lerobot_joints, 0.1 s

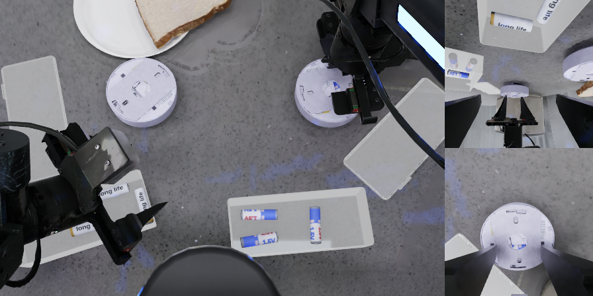R joints 11 140 110 -58 0 95, 460 -164 51, 0 0 -100, 99 11 0, 57. L joints -10 100 30 21 36 35, 320 95 100, 41 -67 -62, 85 53 -1, 83. Camera 158 -4 719, 30 0 -95, -2 -100 0
{"right_j1.pos": 10.7, "right_j2.pos": 140.2, "right_j3.pos": 110.1, "right_j4.pos": -57.7, "right_j5.pos": 0.4, "right_j6.pos": 94.6, "right_grip.pos": 69, "left_j1.pos": -9.7, "left_j2.pos": 99.5, "left_j3.pos": 30.4, "left_j4.pos": 20.8, "left_j5.pos": 36.2, "left_j6.pos": 35.2, "left_grip.pos": 99}

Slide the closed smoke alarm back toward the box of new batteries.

{"right_j1.pos": 10.7, "right_j2.pos": 140.2, "right_j3.pos": 110.3, "right_j4.pos": -57.8, "right_j5.pos": 0.4, "right_j6.pos": 94.6, "right_grip.pos": 79, "left_j1.pos": -9.9, "left_j2.pos": 99.9, "left_j3.pos": 33.9, "left_j4.pos": 14.6, "left_j5.pos": 34.6, "left_j6.pos": 26.0, "left_grip.pos": 99}
